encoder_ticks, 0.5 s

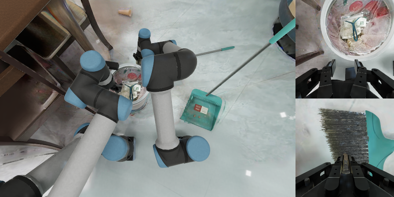R joints -169 -39 83 -128 -81 20, 647 101 62, -12 14 -98, -18 -98 -12, 10. L joints -204 -125 128 -94 -90 -14, 284 222 395, 2 -1 -100, -18 -98 0, 42. Camera -5 29 1139, 31 1 -95, 0 -100 -1
125,1603,2987,588,1130,2279,10,-273,621,3509,979,1026,1892,42

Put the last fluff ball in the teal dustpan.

141,1570,3005,593,1079,2269,10,-273,621,3509,979,1026,1892,42
